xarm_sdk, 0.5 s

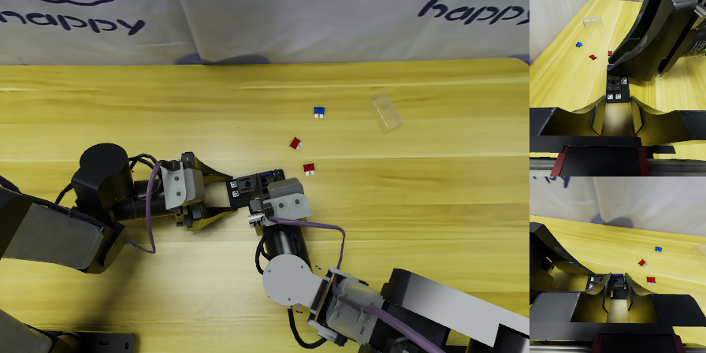R 280 17 39, 96 26 -11, 26 -97 0, 25. L 257 82 18, 20 -95 -24, -98 -21 0, 50. Camera 143 11 629, 23 2 -97, 3 -100 -1
right.set_servo_cartesian([280.2, 16.6, 39.2, -178.5, -83.7, 13.5])
right.set_gripper_position(247)
left.set_servo_cartesian([256.7, 81.8, 17.6, 179.8, -76.1, -77.8])
left.set_gripper_position(489)

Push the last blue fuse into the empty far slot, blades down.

right.set_servo_cartesian([343.4, 31.1, 107.5, -146.1, -79.1, -20.0])
right.set_gripper_position(326)
left.set_servo_cartesian([259.4, 82.7, 15.7, 180.4, -75.5, -77.0])
left.set_gripper_position(340)
